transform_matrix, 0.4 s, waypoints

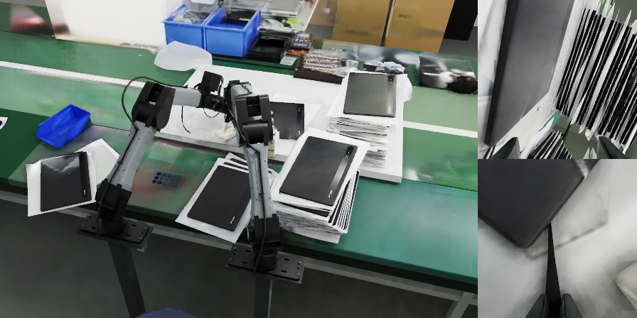R 475 -82 50, 31 -29 -91, -67 -75 1, 9. L 557 -44 99, 23 -92 -32, 34 -23 91, 44. Camera -739 -362 1007, 74 21 -64, 27 -96 0
right matrix: 0.681 -0.666 0.306 0.475 -0.600 -0.746 -0.290 -0.082 0.421 0.014 -0.907 0.050; gripper: 0.009
left matrix: 0.912 0.337 0.233 0.557 0.320 -0.229 -0.919 -0.044 -0.256 0.913 -0.317 0.099; gripper: 0.044

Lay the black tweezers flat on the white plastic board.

right matrix: 0.613 -0.670 0.418 0.488 -0.561 -0.742 -0.366 -0.082 0.556 -0.010 -0.831 0.069; gripper: 0.000
left matrix: 0.895 0.340 0.288 0.562 0.371 -0.211 -0.904 -0.047 -0.247 0.917 -0.315 0.107; gripper: 0.043
